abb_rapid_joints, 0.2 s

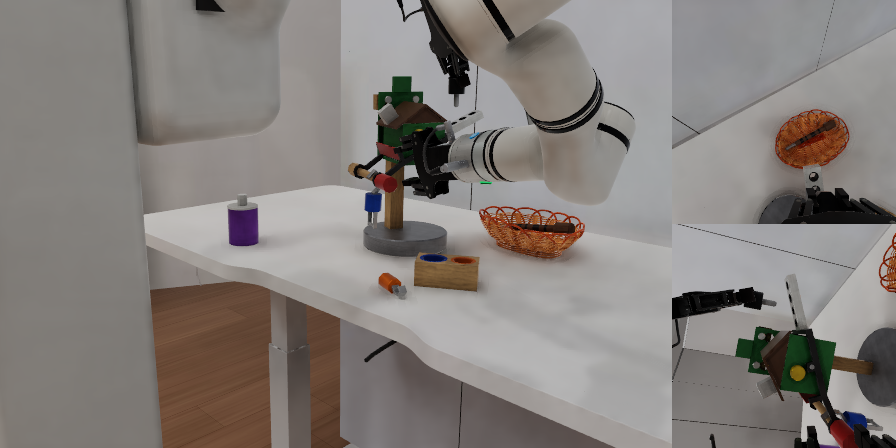R joints 3 99 -113 -59 136 67 -45, 308 -84 159, 35 92 -18, 14 -24 -96, 41. L joints -97 -95 128 50 102 77 -204, 467 -51 276, 32 -19 -93, -55 -83 -2, 24. Camera -362 -607 282, 69 68 -24, 70 -71 0
T_ROB_R: MoveAbsJ [3.4,99.4,-112.5,-58.5,136.2,67.1,-45.2], vmax, fine, tool0;
T_ROB_R: g_MoveTo 40.8;
T_ROB_L: MoveAbsJ [-97.2,-94.8,128.5,49.7,101.9,76.9,-204.4], vmax, fine, tool0;
T_ROB_L: g_MoveTo 24.0;

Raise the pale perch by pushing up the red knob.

T_ROB_R: MoveAbsJ [1.2,102.3,-113.1,-56.4,137.5,67.2,-44.5], vmax, fine, tool0;
T_ROB_R: g_MoveTo 41.9;
T_ROB_L: g_MoveTo 0.0;
